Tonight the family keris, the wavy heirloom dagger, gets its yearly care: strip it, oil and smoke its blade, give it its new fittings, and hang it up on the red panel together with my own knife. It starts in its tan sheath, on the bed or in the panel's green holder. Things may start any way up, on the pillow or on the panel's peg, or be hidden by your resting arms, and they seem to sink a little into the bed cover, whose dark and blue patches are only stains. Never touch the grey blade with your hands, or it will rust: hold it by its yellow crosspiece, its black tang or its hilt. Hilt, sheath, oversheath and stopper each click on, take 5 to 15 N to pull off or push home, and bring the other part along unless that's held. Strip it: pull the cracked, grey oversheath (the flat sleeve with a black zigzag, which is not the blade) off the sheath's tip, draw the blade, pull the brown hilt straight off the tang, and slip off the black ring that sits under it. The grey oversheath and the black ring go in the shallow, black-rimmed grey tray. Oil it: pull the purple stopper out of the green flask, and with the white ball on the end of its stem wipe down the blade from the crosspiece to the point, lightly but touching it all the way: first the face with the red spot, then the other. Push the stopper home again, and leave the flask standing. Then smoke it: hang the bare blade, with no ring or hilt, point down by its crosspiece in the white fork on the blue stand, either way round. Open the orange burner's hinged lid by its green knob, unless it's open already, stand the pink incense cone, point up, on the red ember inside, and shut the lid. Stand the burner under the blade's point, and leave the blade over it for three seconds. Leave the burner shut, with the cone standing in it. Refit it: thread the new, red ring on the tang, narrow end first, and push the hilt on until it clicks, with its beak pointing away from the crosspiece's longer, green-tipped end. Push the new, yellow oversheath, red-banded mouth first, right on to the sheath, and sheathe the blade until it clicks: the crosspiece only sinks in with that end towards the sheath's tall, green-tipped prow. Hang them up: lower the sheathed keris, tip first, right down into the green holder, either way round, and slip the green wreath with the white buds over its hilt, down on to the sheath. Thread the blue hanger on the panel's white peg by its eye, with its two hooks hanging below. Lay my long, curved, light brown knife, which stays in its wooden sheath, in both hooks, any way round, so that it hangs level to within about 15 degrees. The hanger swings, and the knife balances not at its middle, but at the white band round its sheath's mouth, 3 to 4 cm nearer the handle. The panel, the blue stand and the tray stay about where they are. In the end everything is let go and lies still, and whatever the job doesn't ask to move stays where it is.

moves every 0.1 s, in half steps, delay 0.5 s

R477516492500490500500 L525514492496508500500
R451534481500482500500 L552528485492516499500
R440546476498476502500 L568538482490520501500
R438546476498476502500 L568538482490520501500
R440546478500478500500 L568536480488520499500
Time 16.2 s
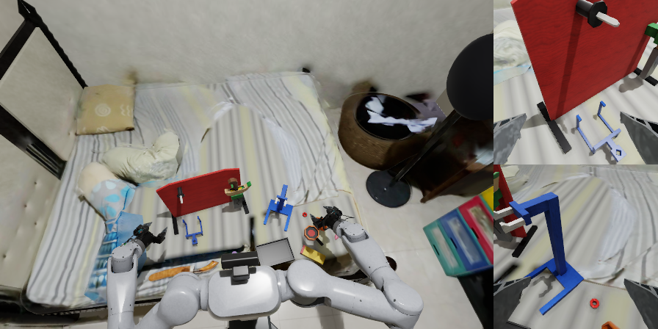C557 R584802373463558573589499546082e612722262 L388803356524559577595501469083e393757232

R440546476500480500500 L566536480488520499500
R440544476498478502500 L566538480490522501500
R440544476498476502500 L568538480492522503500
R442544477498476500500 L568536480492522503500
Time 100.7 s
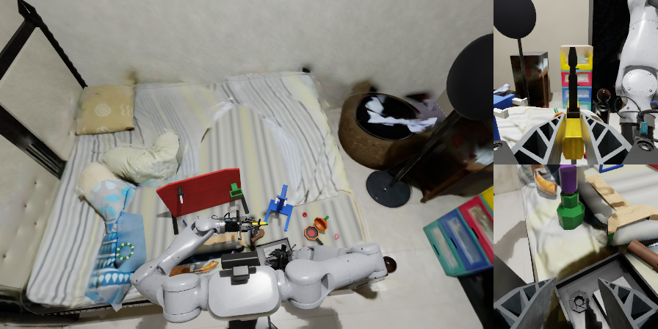C557 R522851327428568516525504597037e609744298 L510795353599511509509500400014e397775289

R501446516499500506500
R502446520501498506500
R500436518501498510500
R500424524503498510500
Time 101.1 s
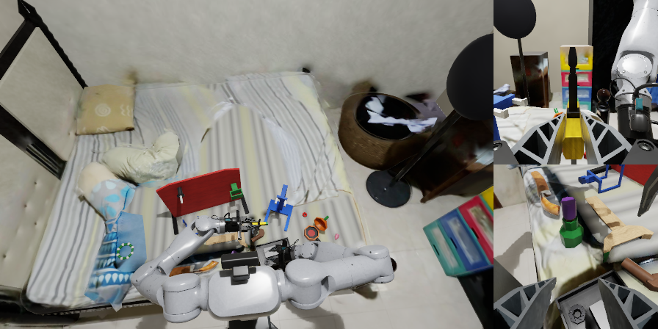C557 R522839329424563515524506597037e611737294 L510795353599511509509500400014e397775289

R500446518501498506500
R500446520501498506500
R498436520501496508500
R498426526503496510500
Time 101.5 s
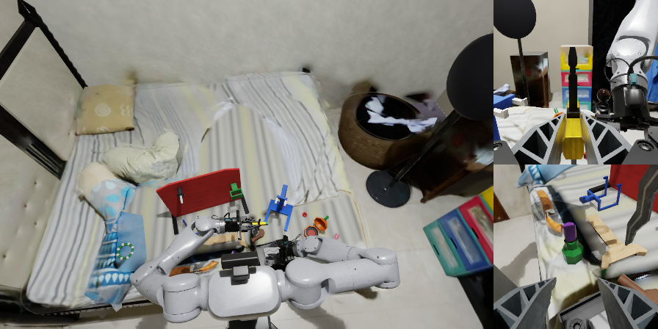C557 R521827332420559513522509597037e613732290 L510795353599511509509500400014e397775289

R498448520503498508500
R498448520503496506500
R496436522503492510500
R497426530505492512500
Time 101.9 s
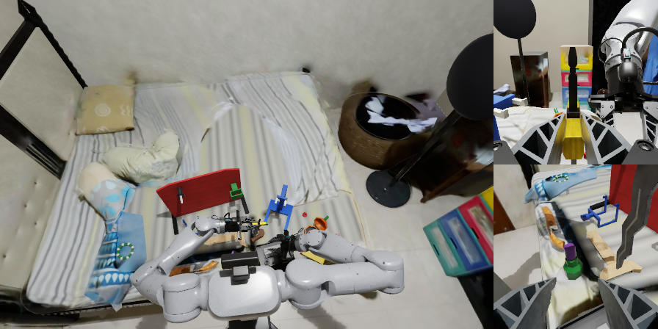C557 R521815335417554511519511598037e614728286 L510795353599511509509500400014e397775289

R500450524505496507500
R499454528505494507500
R495444530505490511500
R497444536509490511500
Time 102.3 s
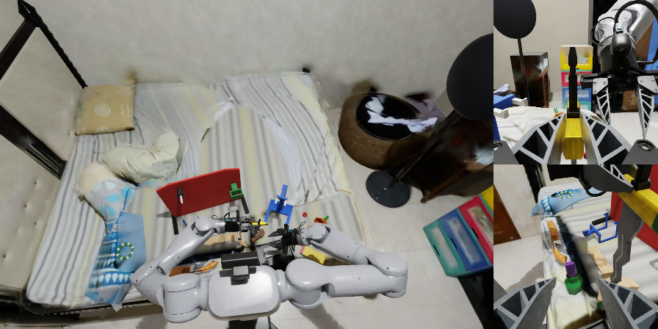C557 R520803338413548507515511598037e614726284 L510795353599511509509500400014e397775289

R495454530507490509500
R498474520504494504500
R496484522506492503495
R496486524508490503495
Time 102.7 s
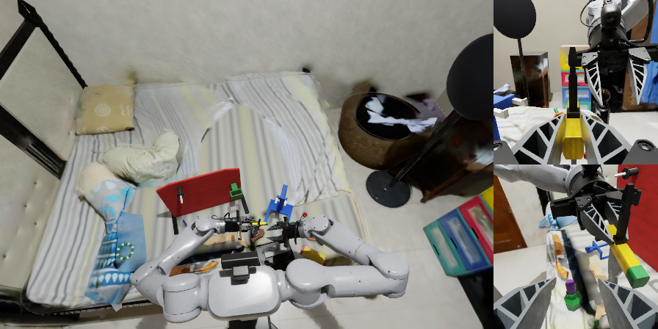C557 R519791344409541503508509599037e614727285 L510795353599511509509500400014e397775289

R496484526508490503500
R496486520506492501500
R496488518506492501500
R497492514504494500500
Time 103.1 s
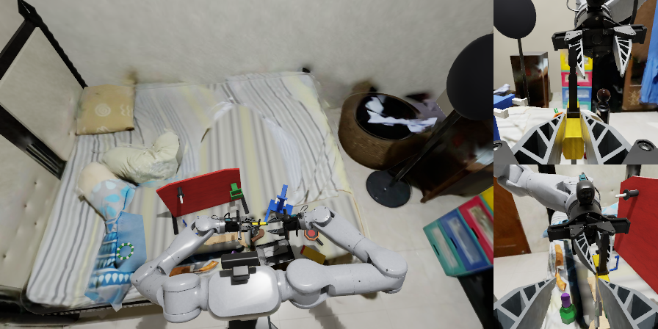C557 R518786348407538499501506600034e613728289 L510795353599511509509500400014e397775289

R499494514504496502500
R499492512504496502500
R499492512504496500500
R497492512504494500500
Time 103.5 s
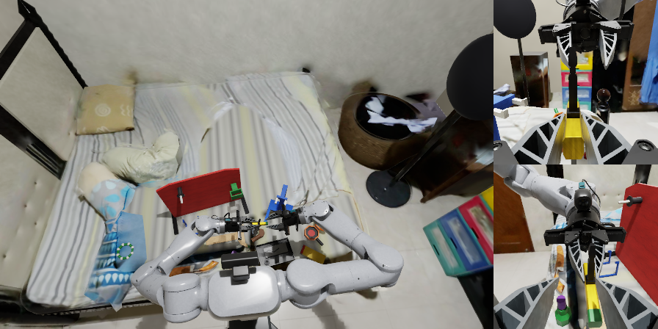C557 R517784351407537495496503600032e613730293 L510795353599511509509500400014e397775289

R499494508
R499498506
hold
hold
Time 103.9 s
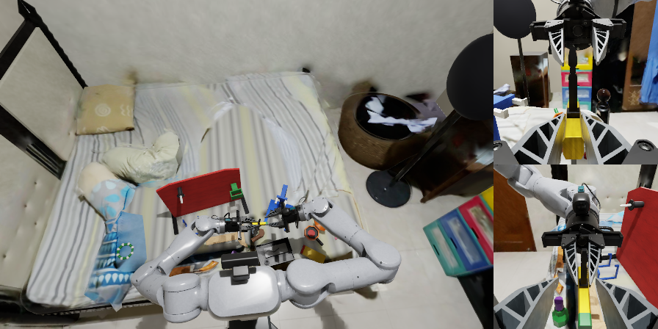C557 R517783353407536493493501600032e612731295 L510795353599511509509500400014e397775289

hold
hold
R478506500
R456516498
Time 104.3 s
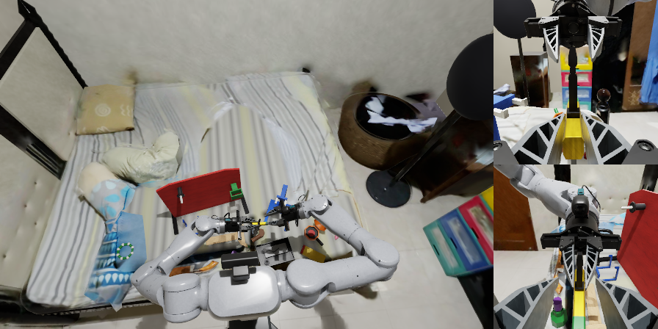C557 R517782354407536492491500600032e612732297 L510795353599511509509500400014e397775289

R447518491
R451520487
R459516490
R463514491
R473512491
R479510492
R488506495498500502468
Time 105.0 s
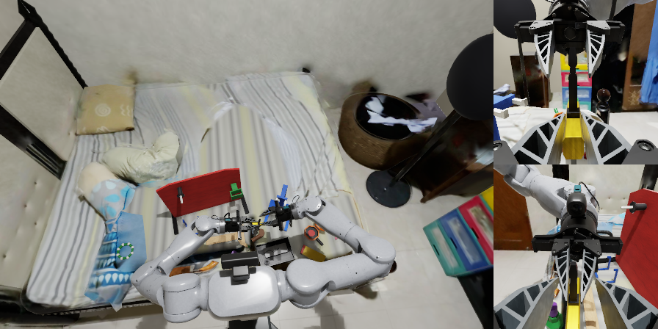C557 R509785354407536493492499600032e610733300 L510795353599511509509500400014e397775289

R494502495498500502468
R498502496498500500481
hold
hold
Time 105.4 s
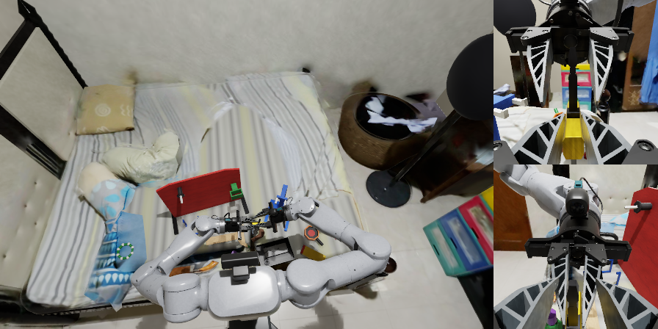C557 R503787353407536492492499600032e609735303 L510795353599511509509500400014e397775289

hold
L500498500500502500520
L500498500500502500520
L500500502500500500516
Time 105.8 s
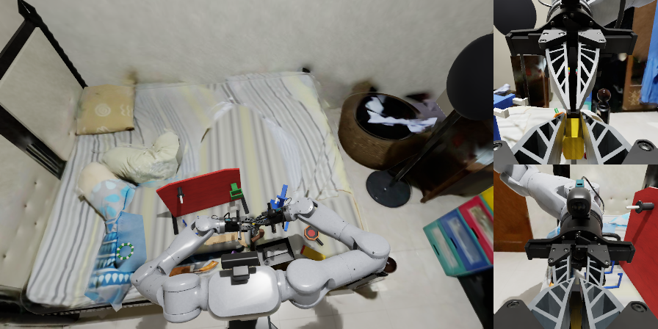C557 R502788353407536492491500600003e609736304 L510795354599511509509500400014e397775289

hold
hold
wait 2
L472498497
L444496495
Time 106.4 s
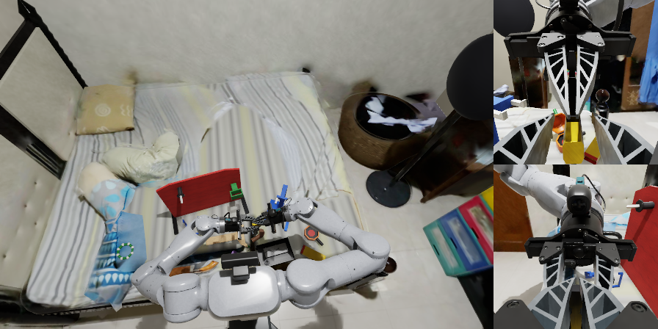C557 R502788353407536492491500600003e609736304 L511794353599511508508500400032e396774289

L424504495502500504500
L422510493
L436510492502500504500
L457526492502508518500
L469538489505516529500
L475544490507520533500
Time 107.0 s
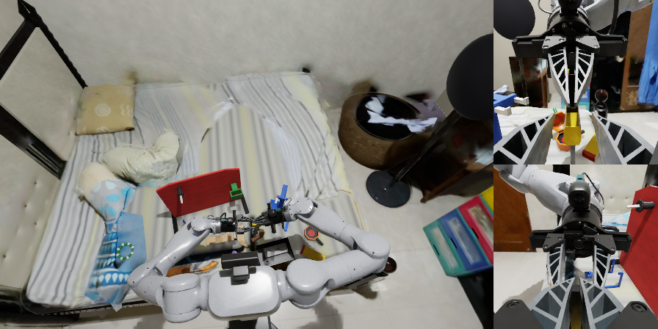C557 R502788353407536492491500600003e609736304 L501794352599511507507501400032e393771286

L477550486507520533500
L479552486507518533500e505498516
L479552484507518533500e507502515
L481550484507516531500
